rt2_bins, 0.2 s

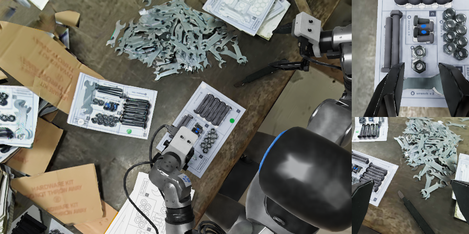R 163 -271 213, 74 35 -57, 39 -92 -6, 82. L 219 20 43, -1 -59 -81, -100 1 1, 37. Camera 184 118 968, 11 -16 -98, -83 -56 0

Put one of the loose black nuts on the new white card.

0 128 128 128 128 128 128 0 129 128 120 128 128 128 168
